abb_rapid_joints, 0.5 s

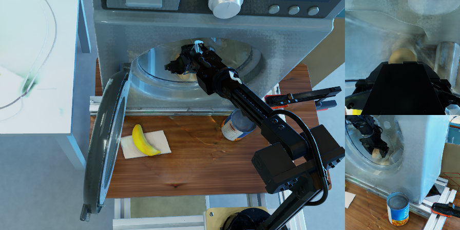R joints 21 16 18 -8 32 18, 365 122 138, 42 7 -90, 16 -99 0, 38. Camera -2 250 817, 34 -14 -93, -3 -99 13
MoveAbsJ [21.2,16.0,18.4,-8.2,32.4,18.2], vmax, fine, tool0;
g_MoveTo 37.7;

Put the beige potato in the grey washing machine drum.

MoveAbsJ [20.5,19.1,16.6,-7.8,30.8,16.9], vmax, fine, tool0;
g_MoveTo 0.0;
